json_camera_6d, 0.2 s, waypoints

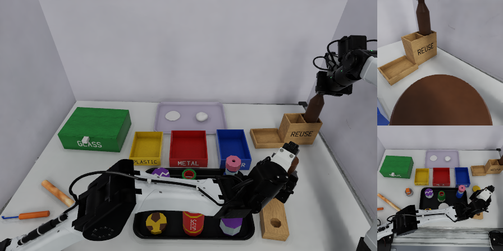R 461 -121 818, 11 13 98, -98 -13 13, 24. L 267 122 657, 69 -25 68, 70 47 -53, 48. Camera 677, 1 -75 -66
{"right": {"position": [0.461, -0.121, 0.818], "rotation": [-0.144, 0.983, -0.117, -0.983, -0.129, 0.128], "gripper": 0.024}, "left": {"position": [0.267, 0.122, 0.657], "rotation": [0.189, -0.845, -0.501, 0.703, 0.473, -0.532], "gripper": 0.048}}

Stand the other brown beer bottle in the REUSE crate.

{"right": {"position": [0.462, -0.118, 0.821], "rotation": [-0.142, 0.982, -0.126, -0.984, -0.126, 0.128], "gripper": 0.000}, "left": {"position": [0.267, 0.122, 0.656], "rotation": [0.193, -0.843, -0.503, 0.692, 0.480, -0.539], "gripper": 0.002}}
